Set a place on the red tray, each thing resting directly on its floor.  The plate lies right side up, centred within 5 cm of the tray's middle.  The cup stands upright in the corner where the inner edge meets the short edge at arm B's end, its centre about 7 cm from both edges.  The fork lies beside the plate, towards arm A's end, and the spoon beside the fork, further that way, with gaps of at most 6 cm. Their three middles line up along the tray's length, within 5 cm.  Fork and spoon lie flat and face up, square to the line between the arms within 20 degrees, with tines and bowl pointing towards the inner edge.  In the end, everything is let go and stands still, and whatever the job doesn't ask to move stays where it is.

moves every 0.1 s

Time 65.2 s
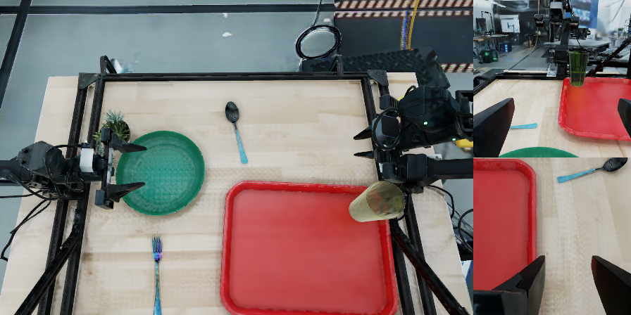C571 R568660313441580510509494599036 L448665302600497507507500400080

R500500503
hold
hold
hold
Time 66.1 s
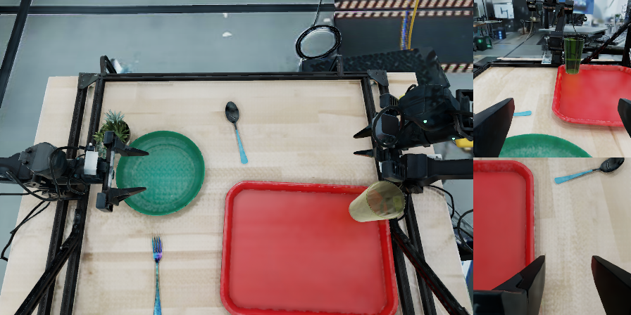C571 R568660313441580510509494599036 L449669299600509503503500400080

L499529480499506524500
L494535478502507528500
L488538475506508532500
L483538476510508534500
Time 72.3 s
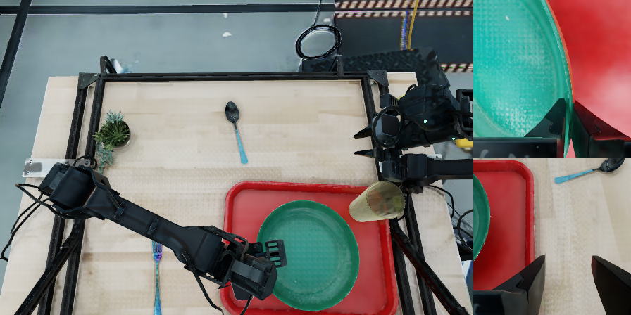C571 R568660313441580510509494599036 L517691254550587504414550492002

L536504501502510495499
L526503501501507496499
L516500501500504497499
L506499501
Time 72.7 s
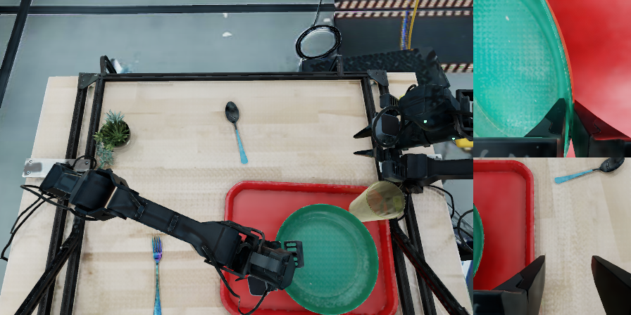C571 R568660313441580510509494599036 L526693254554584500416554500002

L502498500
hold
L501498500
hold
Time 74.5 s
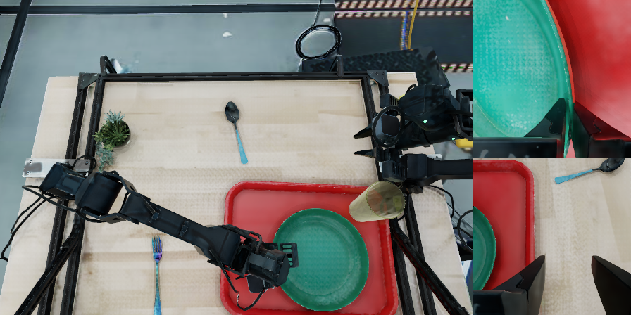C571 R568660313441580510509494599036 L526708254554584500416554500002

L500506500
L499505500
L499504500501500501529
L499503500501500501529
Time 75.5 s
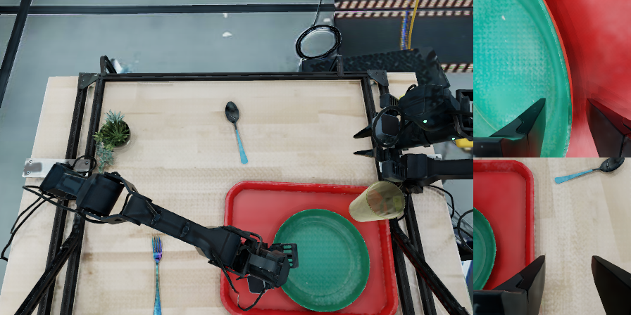C571 R568660313441580510509494599036 L526709254554584500416554500030

L487473501
L483464501500500500506
L482461501500500500506
L488477501
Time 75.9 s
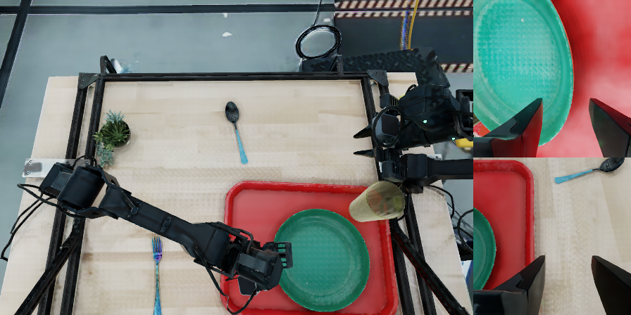C571 R568660313441580510509494599036 L520696254554584500416554500035

L496492501
hold
hold
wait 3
L491501496499500502500
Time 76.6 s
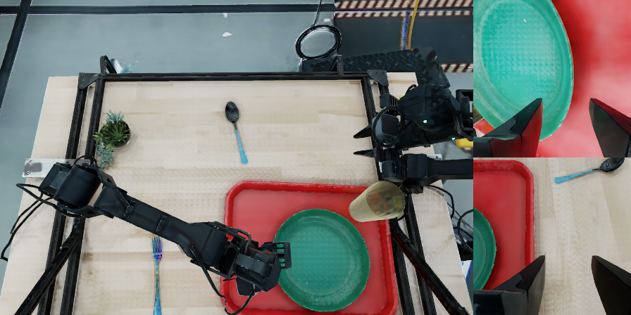C571 R568660313441580510509494599036 L519695254553585500415553500036

L466503486498501508500
L433506476496501516500
L404505473495501523500
L386505480497499527500
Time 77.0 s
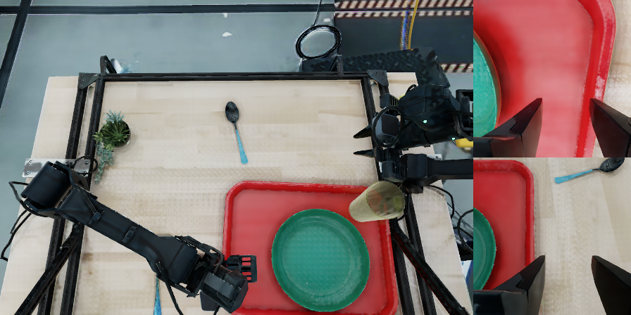C571 R568660313441580510509494599036 L491696245533594496406533498036

L382504491500497528500
L391501502503496525500
L412499509504496520500
L444499509503497512500
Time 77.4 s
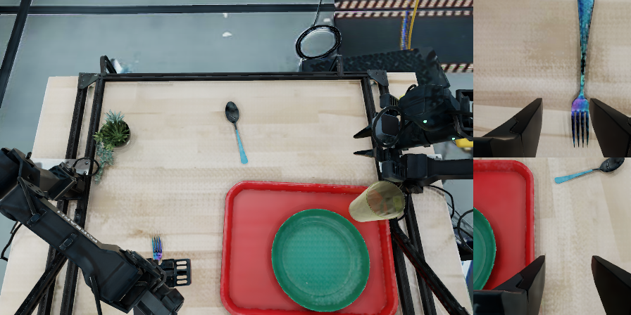C571 R568660313441580510509494599036 L454695244504600499400504493036

L478500505502499505500
L495500501
hold
hold
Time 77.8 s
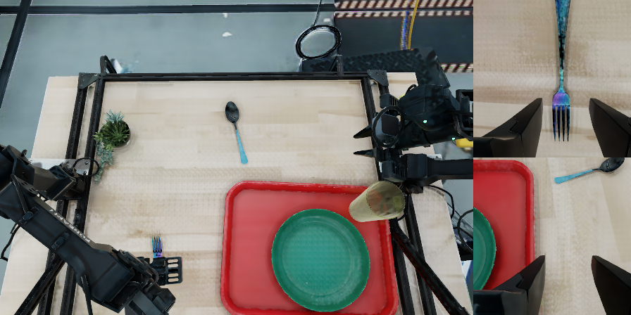C571 R568660313441580510509494599036 L448695245500600500400500492036

hold
L501510500499500500494
L501520499499500500494
L499526500
L499526500
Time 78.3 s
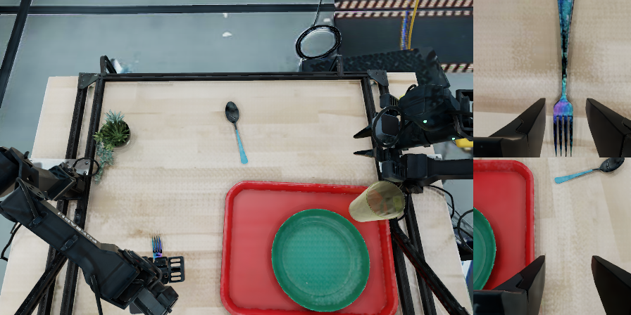C571 R568660313441580510509494599036 L448702245500600500400500492030

L499528500
L500531500
L500526500
L500519500
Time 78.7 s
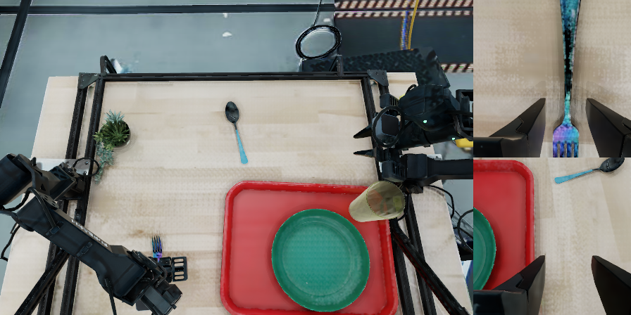C571 R568660313441580510509494599036 L448712245500600500400500492030

L501511499
L499508500
L499504500500500500470
L499502501501500500470
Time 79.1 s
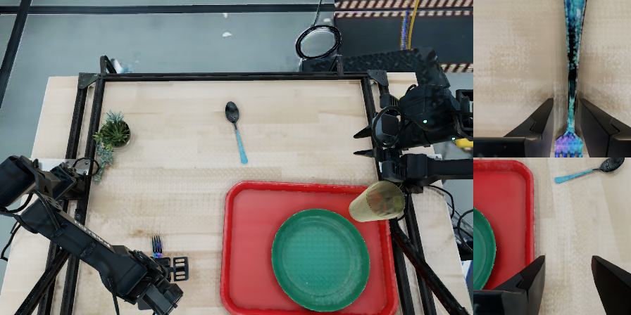C571 R568660313441580510509494599036 L449714245501600499400501492012

L498501501501500501483
L499497499
hold
hold
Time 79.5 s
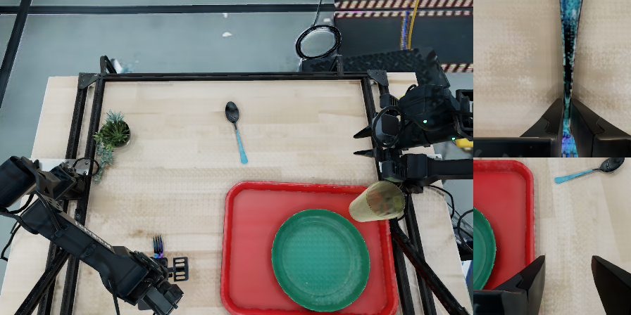C571 R568660313441580510509494599036 L449714245500600500400500492006

L499484501
L499467501
L500455500
L498454500
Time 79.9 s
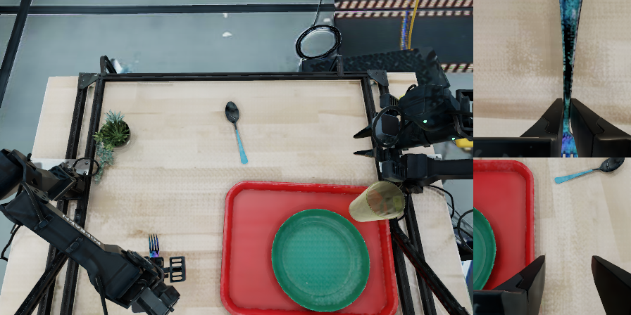C571 R568660313441580510509494599036 L448704246500600501400500492006

L499472500
L499491500
hold
hold
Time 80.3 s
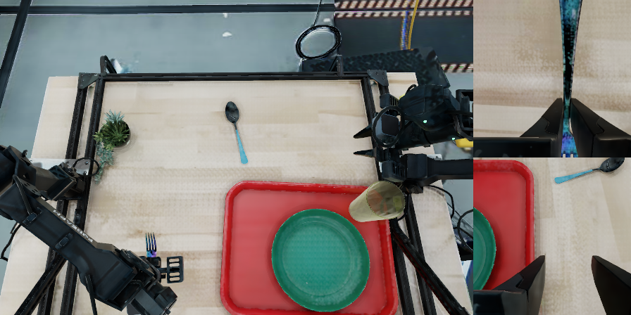C571 R568660313441580510509494599036 L448697245500600501400500492005

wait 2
L506499499499500499496
L521497498499501497496
L541495496498502494496
L559494498498504492496
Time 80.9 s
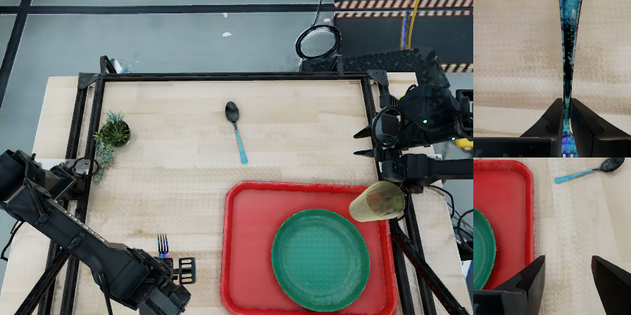C571 R568660313441580510509494599036 L456696245503600499400503493005

L572493502498504490496
L579494509499505489496
L582495517500505488496
L580496524501504488496
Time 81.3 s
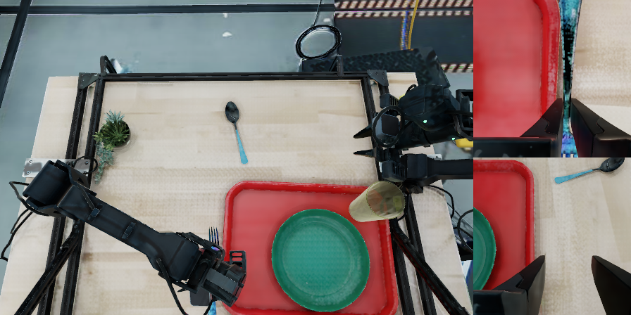C571 R568660313441580510509494599036 L486695249517598496401517500005

L573497529502503489496
L562498530502503490496
L546500526503502493496
L527500515502502496496
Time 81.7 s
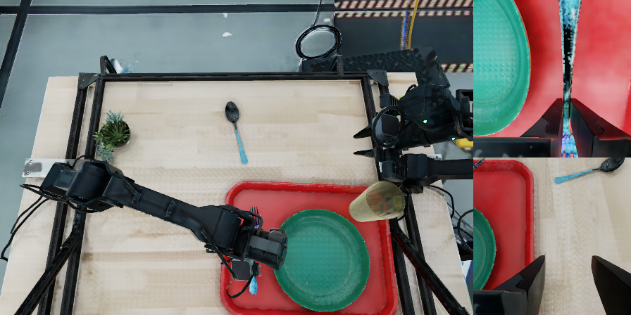C571 R568660313441580510509494599036 L512695262530595499405530505005

L511499507
L502500501
hold
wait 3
L502511499
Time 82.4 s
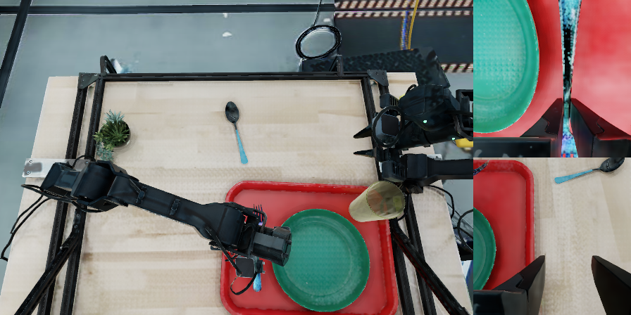C571 R568660313441580510509494599036 L514696263531595499405531505005

L505524498
L506531498
L506530498
L504524499
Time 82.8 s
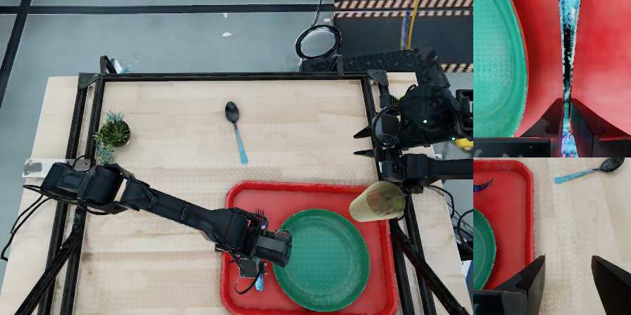C571 R568660313441580510509494599036 L516706262531595499405531505005

L503520499
L501514500
L500509499
L500506499
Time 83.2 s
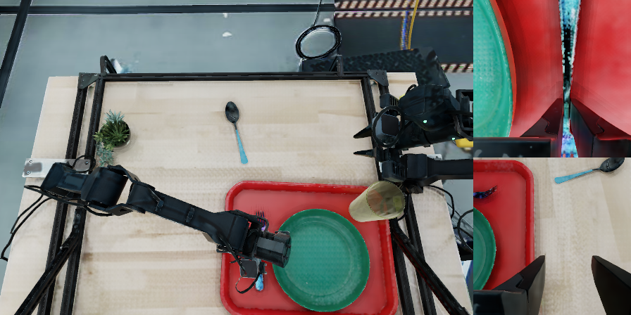C571 R568660313441580510509494599036 L516712262531595499405531505005

L501504500
L500502500500500500514
L500501500500500500514
L500500500500500500511
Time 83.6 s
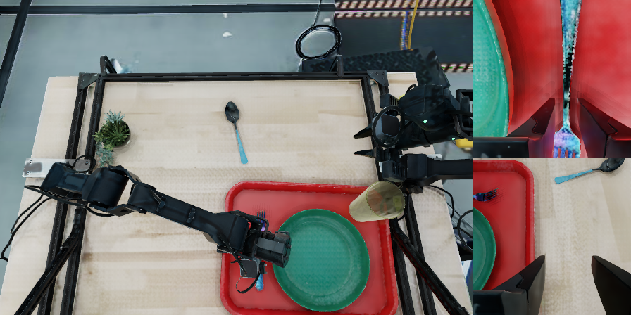C571 R568660313441580510509494599036 L516712262531595499405531505017

L500500500
hold
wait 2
L497487500
L495475500
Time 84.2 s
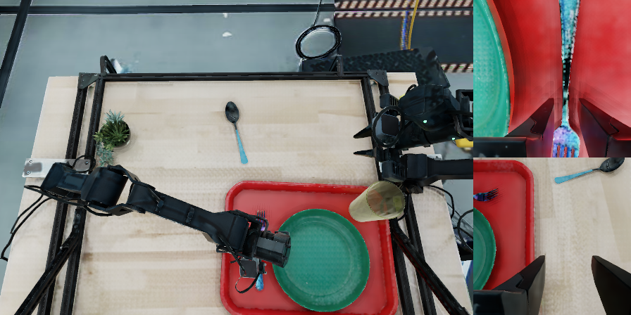C571 R568660313441580510509494599036 L516710262530595499405530505018

L494468501
L494466501
L495475500500500500519
L497482500500500500519
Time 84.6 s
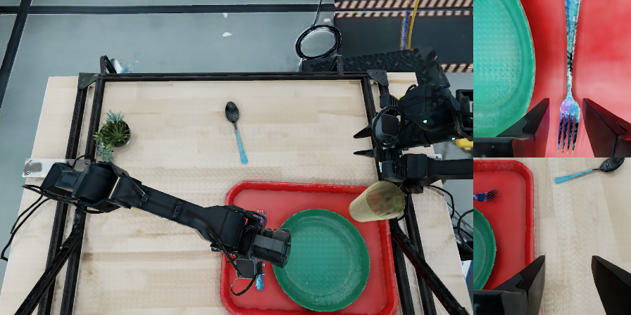C571 R568660313441580510509494599036 L514698262531595499405531506030

L498492501500499500511
L499497500
hold
hold
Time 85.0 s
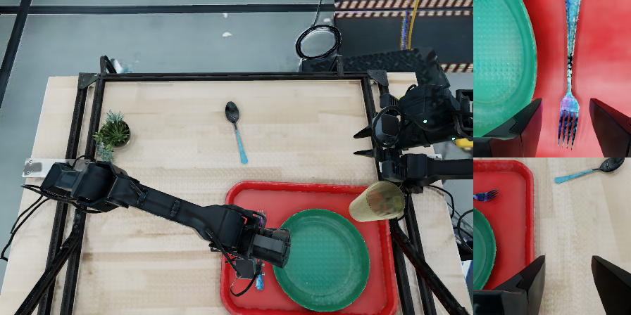C571 R568660313441580510509494599036 L514697262531595499405531505036

hold
L502501512501499501500
L503501544504495503500
L501501585508490507500
L492502617510487511500
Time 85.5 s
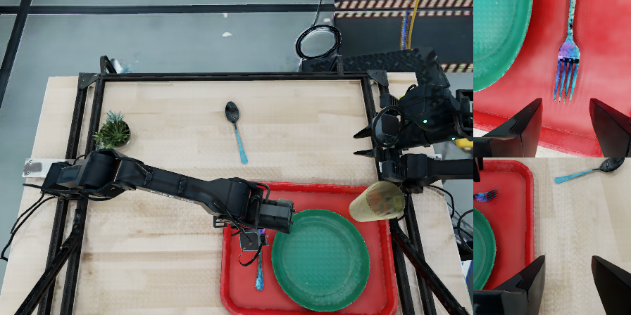C571 R568660313441580510509494599036 L514697278527596505404527500036

L479500633511485514500
L466498628509485516500
L457497612506487516500
L458495586504490513500
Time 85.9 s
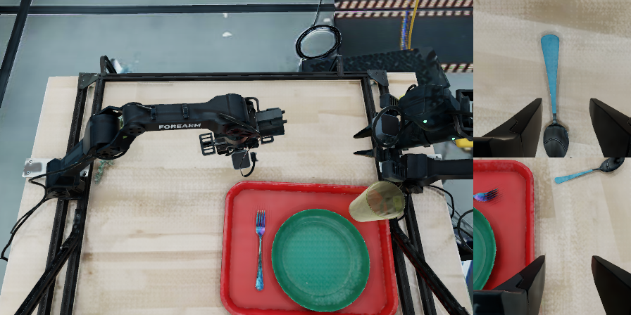C571 R568660313441580510509494599036 L498695332501598519402504481036

L471497552502494508500
L488499520501498503500
L497500503
hold
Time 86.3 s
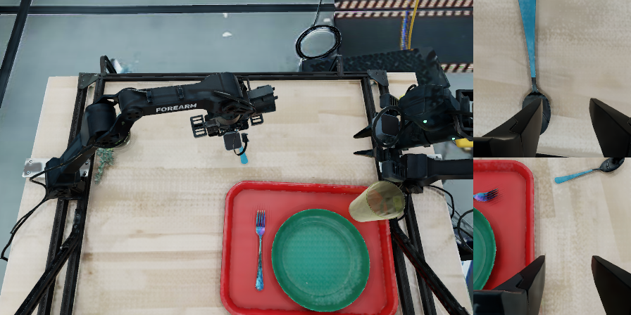C571 R568660313441580510509494599036 L492695340495598521403500478036

hold
hold
hold
L506508505500499498494
L513517509501499495494
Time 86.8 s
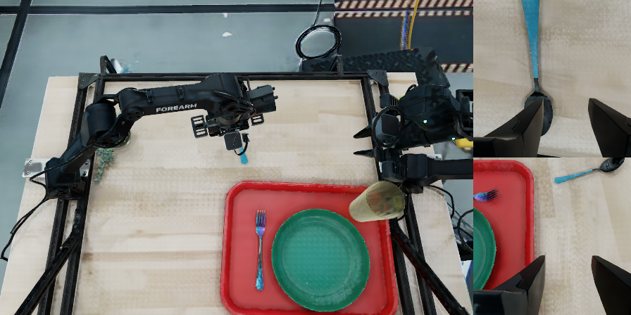C571 R568660313441580510509494599036 L494696341497598521403502477033

L515523511501500494495
L514523511501500494500
L512524510501500497500
L510527509
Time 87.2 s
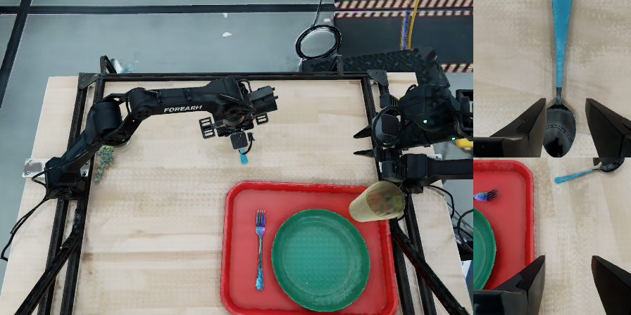C571 R568660313441580510509494599036 L499706346503597522403508477030

L507523508
L505517505
L502510503
L501507502
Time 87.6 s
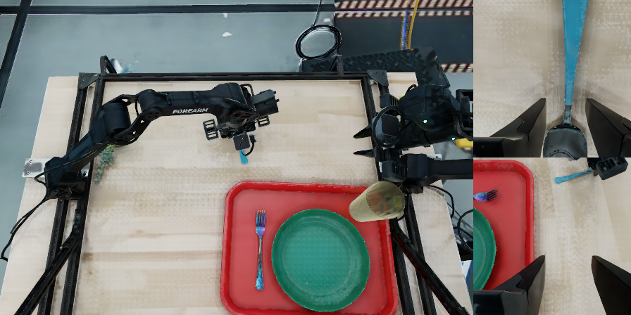C571 R568660313441580510509494599036 L500713347503597522403508477030

L501503500500500499471
L500500501500500499471
L500499500500500500483
hold
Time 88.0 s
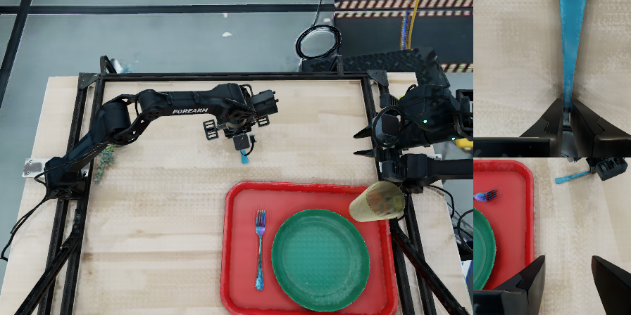C571 R568660313441580510509494599036 L500714348503597522403509477006

hold
hold
L500487500
L499475499
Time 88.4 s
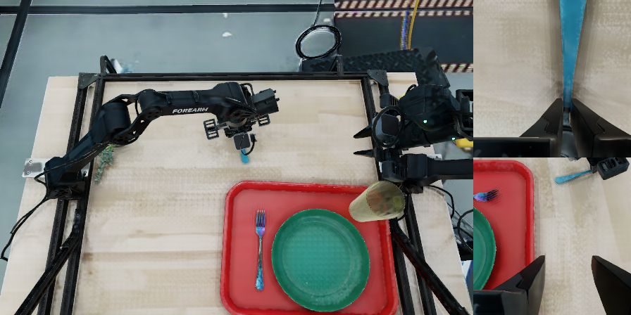C571 R568660313441580510509494599036 L500711348503597522403509477006

L499465500
L499464500
L500477501
L500491500
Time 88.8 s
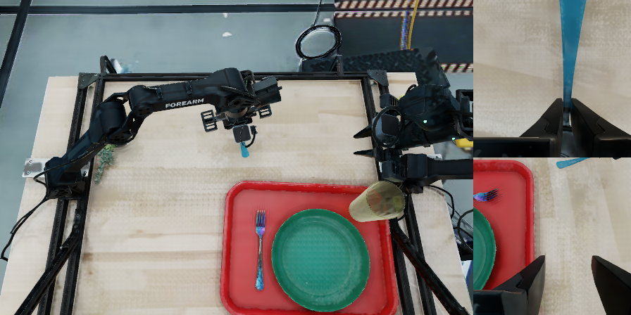C571 R568660313441580510509494599036 L500700348503597522403509477006

hold
hold
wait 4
L502502494
L508502476500502499496
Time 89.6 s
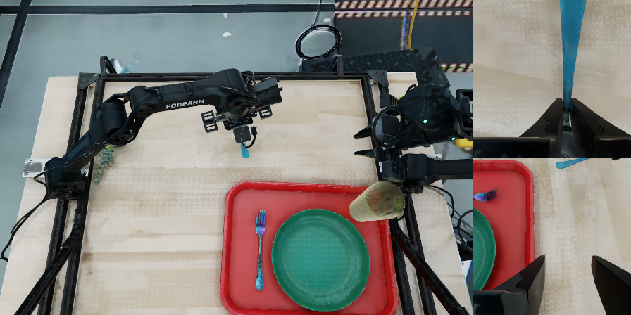C571 R568660313441580510509494599036 L501700346504598522403509478006

L516504451500505499496
L520505428500507499496
L520504411500509498496
L513506399500510498496
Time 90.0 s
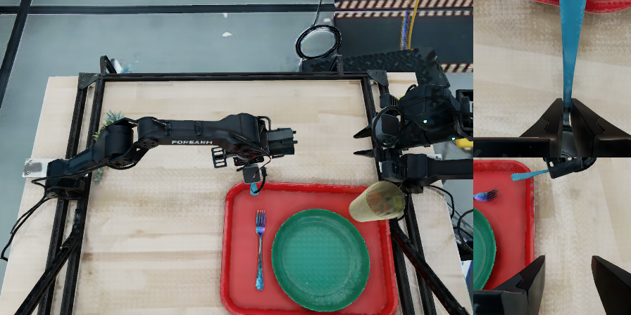C571 R568660313441580510509494599036 L508701322507597522402510486006

L505507393500510497496
L496507395500510497496
L489506402499509497496
L485506417499507498496
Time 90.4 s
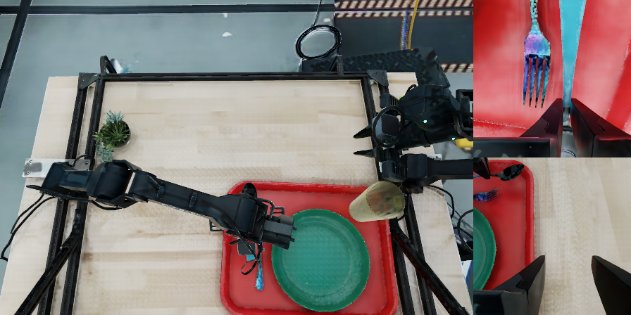C571 R568660313441580510509494599036 L508704276514597520401514502006

L485504438500506499496
L490502463500503499496
L496501486
hold
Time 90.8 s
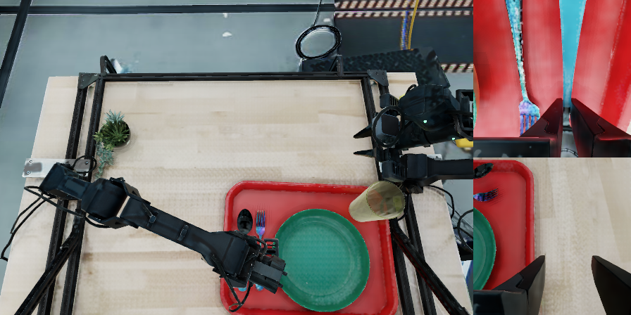C571 R568660313441580510509494599036 L505705262516597520401515505006

hold
hold
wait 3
L500508500
L500517500
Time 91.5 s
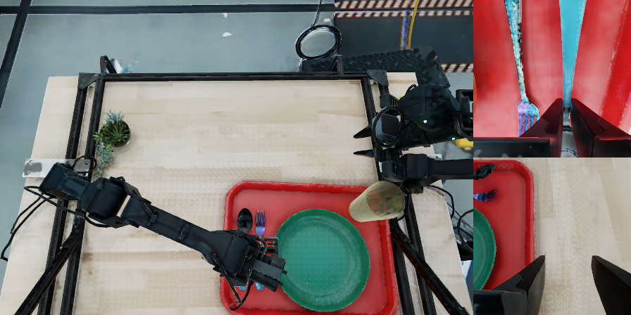C571 R568660313441580510509494599036 L505706263516597520401515505006

L501516499
L500511500
L500505499
L500504501
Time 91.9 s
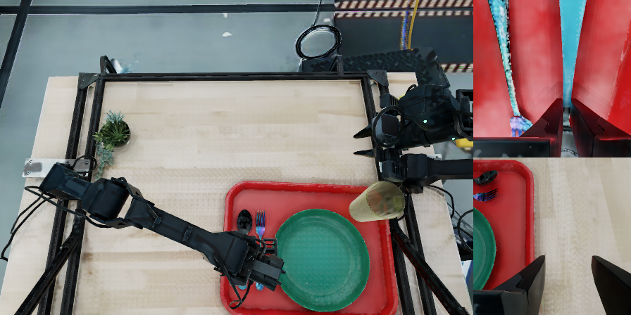C571 R568660313441580510509494599036 L505712263516597520401515505006

L500501499500501500514
L500501500500501500513
L500500500500500500510
hold
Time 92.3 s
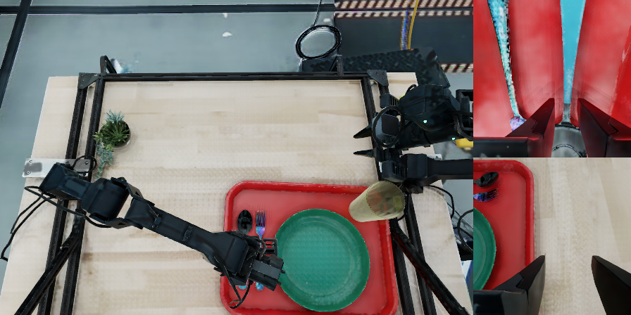C571 R568660313441580510509494599036 L506712263516597520401516505017

hold
hold
L494487499
L488473500
L484463501500500500519
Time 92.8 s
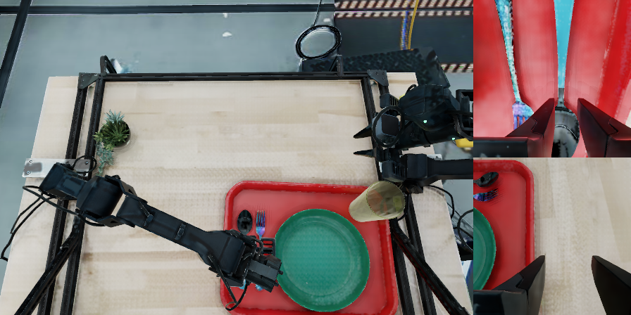C571 R568660313441580510509494599036 L504707263517597520401516505017

L483461501500500500519
L489476500500500500512
L497492500
hold
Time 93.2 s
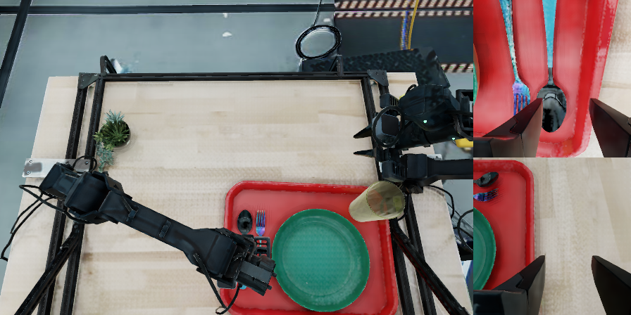C571 R568660313441580510509494599036 L499697262516597520401516506036

hold
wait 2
L499497502
L497491507499500499500
L494482514498500498500
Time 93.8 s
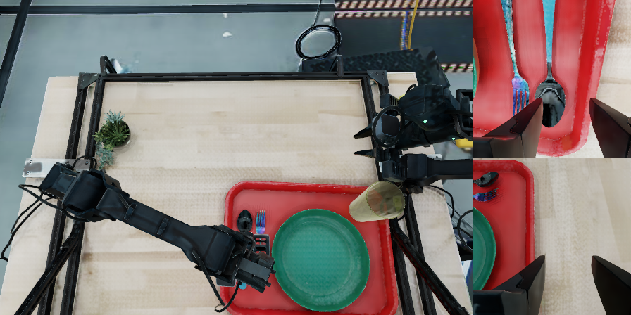C571 R568660313441580510509494599036 L499695263517597520401516505036

L491473520496500497500
L487466526495501497500
L481463530495501496500
L477461534495501495500
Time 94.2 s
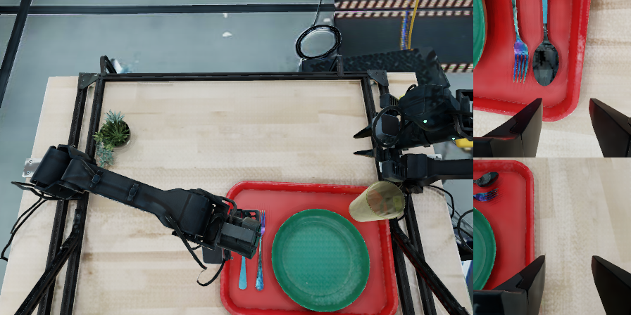C571 R568660313441580510509494599036 L493680275522597513403522504036

L470463535495501494500
L465465535495502493500
L461469534496502492500
L458474532496501492500
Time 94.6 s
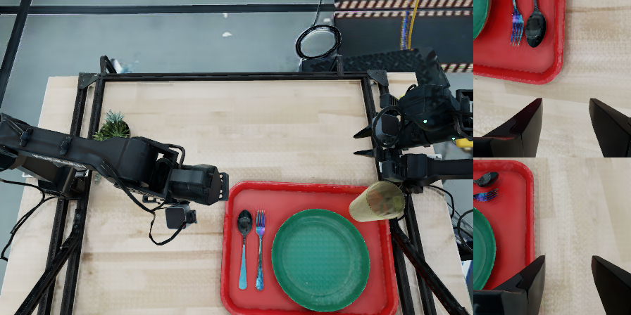C571 R568660313441580510509494599036 L478666288533594506405532504036

L457480529497501492500
L457486525498502492500
L460492521498502492500
L464496517499502492500
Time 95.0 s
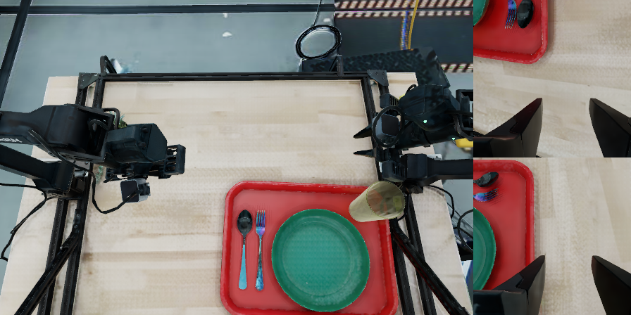C571 R568660313441580510509494599036 L463661297542591503409542504036

L469500514499501493500
L475501509500501495500
L481502506500501496500
L489501503
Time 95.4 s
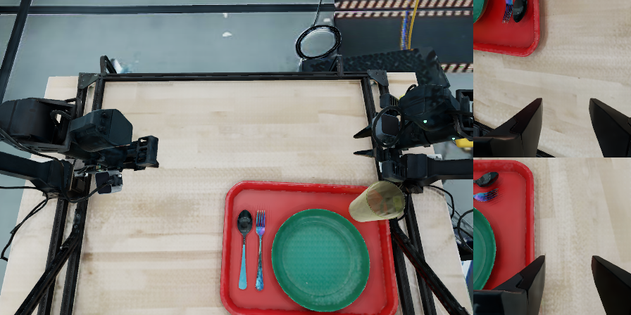C571 R568660313441580510509494599036 L452660301550587502413550505036

L496501501
hold
hold
hold
